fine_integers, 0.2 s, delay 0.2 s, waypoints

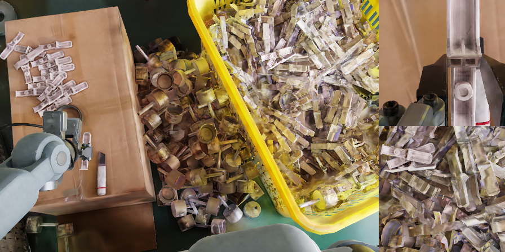R 421 -448 192, 75 32 -57, 40 -92 2, 101. L 376 287 105, 26 -5 -97, -18 -98 1, 21. Camera 108 60 1105, 27 -5 -96, -18 -98 0
42071,-44751,19226,-25875,-5505,-13505,10140,37581,28699,10526,30736,-2735,4092,2104

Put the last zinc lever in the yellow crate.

42071,-44751,19226,-25875,-5505,-13505,10140,41519,27998,11526,31059,-3748,5197,0
